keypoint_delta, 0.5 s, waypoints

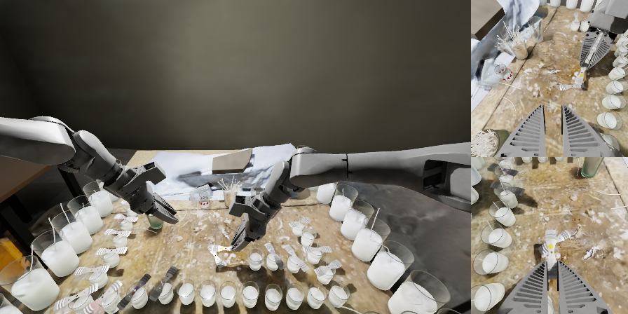R 3 602 423, -43 90 1, 3 1 100, 18. L -208 501 462, 46 87 21, 43 0 -90, 32. Base. Camera 678, 1 50 87, 100 -1 0

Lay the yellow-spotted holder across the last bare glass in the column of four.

R620484564488496512489494503 L500500500502500496498500504 B500500500
